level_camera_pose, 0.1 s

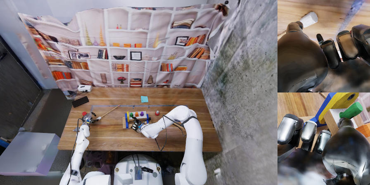R -30 1151 606, -45 13 88, -1 -99 14, 27, tips 43 -148 238, 44 -186 237, 36 -146 143, 59 -145 137, 72 -151 119. L -394 1238 658, 37 88 31, -66 2 75, 42, tips -47 147 226, -45 201 224, -21 159 126, 2 160 127, 18 171 111. Camera 1289, 1 78 62, 100 -2 0
R492788401455513588499401514027t500500500i500500500m500500500r500500500l500500500 L401809414537588531434502575042t500500500i500500500m500500500r500500500l500500500

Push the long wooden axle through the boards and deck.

R492790401455513588499401513000 L401809414537588531434502575044i500499500
